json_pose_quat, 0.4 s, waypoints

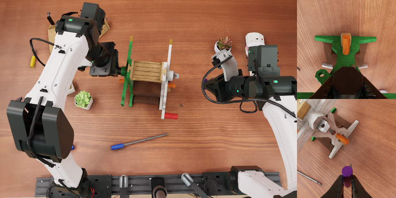R 284 -159 180, 34 55 -76, 51 -79 -34, 9. L 353 124 152, -1 -31 -95, 99 -13 3, 24. Camera 27 19 880, 30 0 -95, -3 -100 -1
{"right": {"position": [0.284, -0.159, 0.180], "rotation": [0.242, -0.914, -0.216, -0.243], "gripper": 0.009}, "left": {"position": [0.353, 0.124, 0.152], "rotation": [0.115, 0.744, 0.649, -0.109], "gripper": 0.024}}

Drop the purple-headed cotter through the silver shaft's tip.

{"right": {"position": [0.296, -0.118, 0.187], "rotation": [0.273, -0.839, -0.349, -0.317], "gripper": 0.000}, "left": {"gripper": 0.000}}
